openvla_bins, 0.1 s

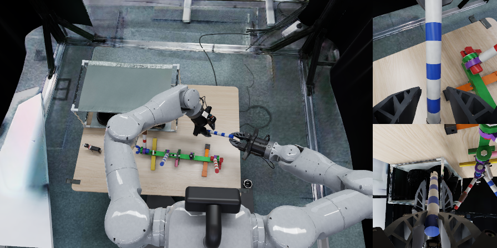R 196 55 1189, -84 -29 45, -46 82 -34, 16. L 113 35 1254, 48 55 69, -46 82 -34, 31. Camera 1304, 0 -38 -92

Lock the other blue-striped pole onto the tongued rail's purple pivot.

128 128 128 128 128 128 10 126 125 125 128 128 128 101
